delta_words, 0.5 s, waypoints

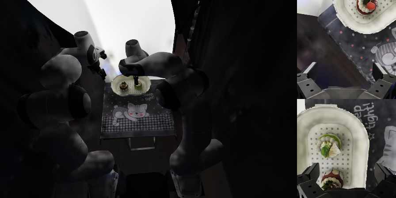R -105 932 768, 0 100 1, 9 1 -100, 85. L -350 847 732, 1 100 0, 82 0 -58, 85. Camera 1105, -1 84 54, 100 2 0

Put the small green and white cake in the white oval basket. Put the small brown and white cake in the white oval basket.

R right 3 up 23 near 25 cw 1 close 1 L right 0 tipaway 0 close 1
